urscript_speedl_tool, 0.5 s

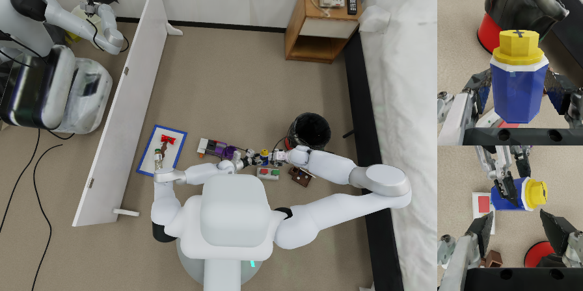R 325 1191 327, -22 95 23, 7 -22 97, 56. L 300 1272 361, 86 36 36, 50 -59 -63, 58. Camera 1491, 0 95 32, 100 0 0

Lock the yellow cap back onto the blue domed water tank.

speedl(in_tool([0.008, -0.003, 0.002, -0.41, 0.21, -1.02]), a=5) # right
rq_move(53) # right
speedl(in_tool([0.040, -0.059, -0.017, 0.24, -0.41, -0.96]), a=5) # left
rq_move(212) # left
